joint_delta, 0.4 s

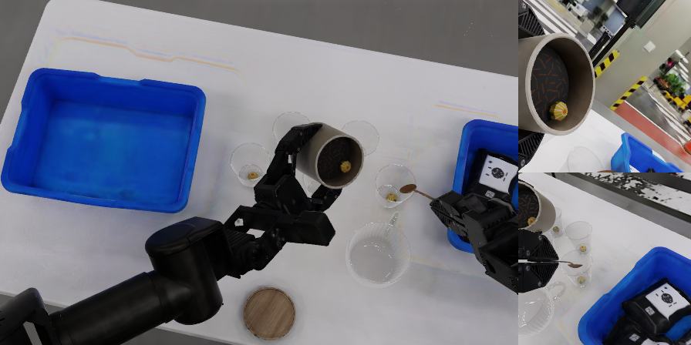R joints -23 -51 32 -112 -142 3 -58, 506 -174 187, 47 38 -80, -60 -52 -60, 2. L joints -28 26 -58 -87 -5 17 16, 587 4 135, 88 -42 -21, -43 -57 -70, 89. Camera 149 24 1138, 34 8 -94, 22 -98 0

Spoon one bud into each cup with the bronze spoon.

R715599549240833120439498 L639584599355660478514458
